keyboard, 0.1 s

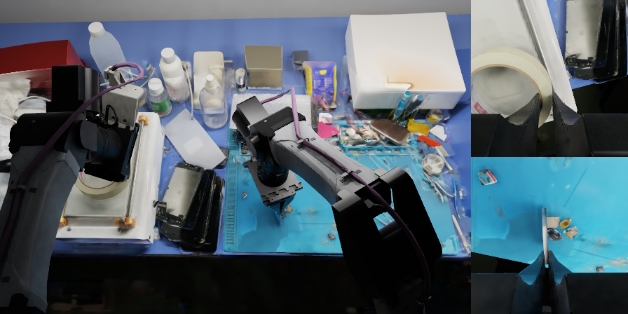R 44 828 306, -2 100 0, 94 2 35, 3. L -233 687 327, 12 91 39, 95 1 -32, 13. Camera 867, -4 89 45, 100 5 0

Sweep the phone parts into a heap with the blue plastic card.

R> a11 r2 w3 k1 e2 x3 L> x13
